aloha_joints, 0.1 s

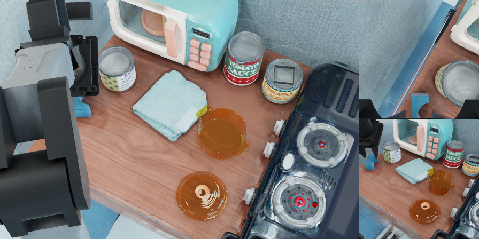R joints 38 104 61 -17 5 8, 308 232 41, 44 24 -87, 49 -87 1, 42. Camera -15 -140 858, 39 20 -90, 46 -89 0
[0.668, 1.811, 1.063, -0.305, 0.084, 0.137, 0.57]

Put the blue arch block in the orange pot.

[0.668, 1.849, 1.044, -0.267, 0.083, 0.135, 0.58]
